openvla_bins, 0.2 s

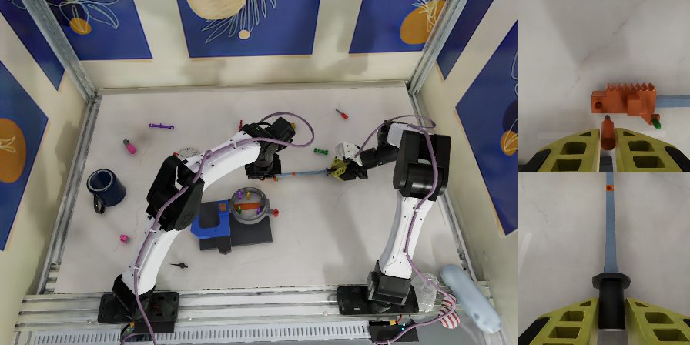R 234 -5 1099, -80 30 52, -5 -90 44, 16. L 14 6 1069, 3 31 95, 100 -5 -2, 8. Camera 977, -1 -51 -86

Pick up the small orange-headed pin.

133 128 129 129 127 128 0 128 128 128 128 128 128 0
